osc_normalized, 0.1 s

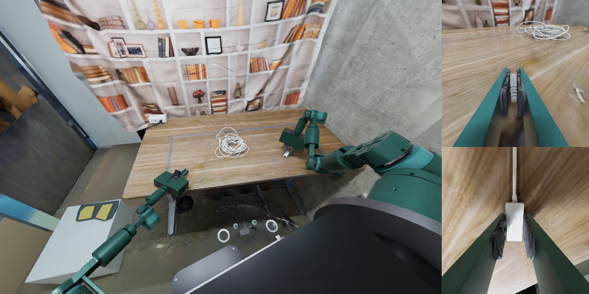R 473 -705 22, 1 -1 -100, -89 -46 -1, 21. L 589 -41 24, 62 -71 -34, -75 -66 0, 9. Base. Head -24 45. Camera 53 -31 726, 65 -29 -71, -40 -92 0

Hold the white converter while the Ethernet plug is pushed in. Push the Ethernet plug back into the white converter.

[0.000, 0.000, 0.000, 0.000, 0.000, 0.000, 1.00, 0.000, 0.000, 0.000, 0.000, 0.000, 0.000, 1.00, 0.000, 0.000, 0.000, 0.000, 0.000]
